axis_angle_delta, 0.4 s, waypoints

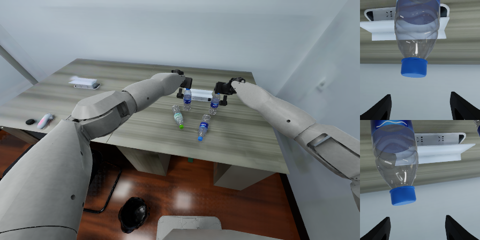R 840 -185 261, 72 17 -67, -4 98 20, 55. L 900 35 262, 68 -26 -68, 31 95 -5, 59. Base. Camera 157 62 766, 64 2 -77, 2 -100 -1

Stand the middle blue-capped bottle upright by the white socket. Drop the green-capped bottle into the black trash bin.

right position: -3.0 0.0 0.9; rotation: 1.00 0.03 0.06 16.9; gripper: 5.6
left position: -3.0 0.9 1.1; rotation: -0.93 0.06 0.35 16.2; gripper: 6.0
base: 0.0 0.0 0.0
